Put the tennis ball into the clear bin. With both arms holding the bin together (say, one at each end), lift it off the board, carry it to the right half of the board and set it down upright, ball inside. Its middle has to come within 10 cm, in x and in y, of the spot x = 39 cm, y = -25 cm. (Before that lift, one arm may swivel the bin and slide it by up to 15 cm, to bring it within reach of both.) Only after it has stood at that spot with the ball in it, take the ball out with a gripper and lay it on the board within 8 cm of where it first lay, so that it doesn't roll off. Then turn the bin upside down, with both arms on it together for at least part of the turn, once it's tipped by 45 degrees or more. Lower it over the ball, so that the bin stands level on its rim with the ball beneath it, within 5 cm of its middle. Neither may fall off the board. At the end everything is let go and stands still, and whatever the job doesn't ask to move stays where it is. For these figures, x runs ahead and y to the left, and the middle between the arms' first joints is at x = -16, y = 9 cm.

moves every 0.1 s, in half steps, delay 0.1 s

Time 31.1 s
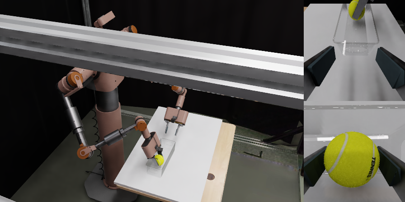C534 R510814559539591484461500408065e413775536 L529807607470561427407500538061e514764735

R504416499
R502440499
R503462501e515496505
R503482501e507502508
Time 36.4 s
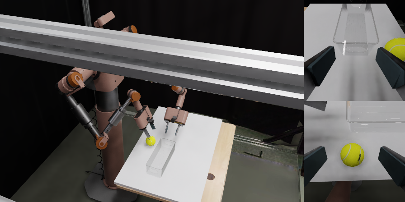C534 R498804606541590485465501406079e422783564 L529807607470561427407500538061e514764735

R500490447504470492500
R500490434505468490500
R501488432506468487500
R500488430504468488500
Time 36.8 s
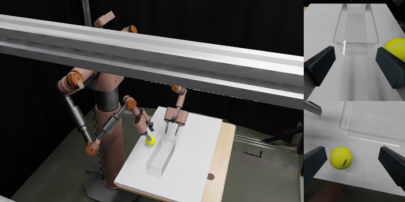C534 R498801595550587500490506401079e412781548 L529807607470561427407500538061e514764735

R500490430505468490500
R500492428505466490483e418470421
R500494428505466490483e417468430
R500502428507470489494
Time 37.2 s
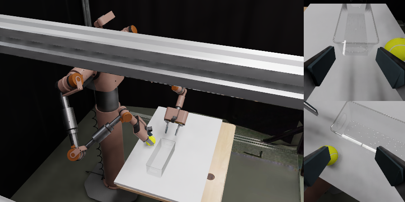C534 R499799582555582517519508402064e397775530 L529807607470561427407500538061e514764735

R500506430507470489500
R498512429505468492500
R498512429505468492500
R499512432505470492500
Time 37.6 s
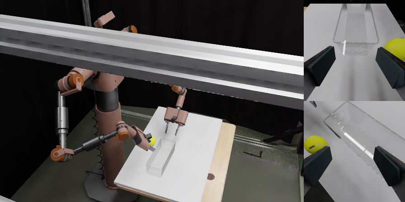C534 R499801569554577534545508411063e384767519 L529807607470561427407500538061e514764735

R499512432507470491500
R499510432507468491500
R502510434507468491500
R503510431507468491500
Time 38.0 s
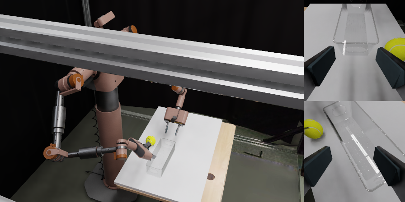C534 R498803556549571551567506426063e382763514 L529807607470561427407500538061e514764735

R502508434507470491500
R501508438507470491500
R503508444505474492500
R504506458504482494500
